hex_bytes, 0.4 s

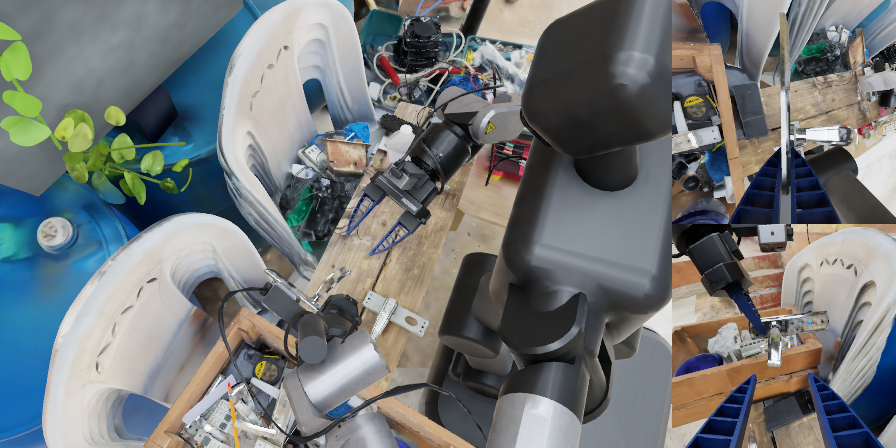R 48 957 366, -66 28 -69, -71 6 70, 51. L -20 977 241, -7 86 51, 57 -38 73, 7. Camera 1295, 0 92 38, 100 0 0

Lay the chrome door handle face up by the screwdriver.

8127D085383081D7EE82C7E183C8187A18177F9FFF
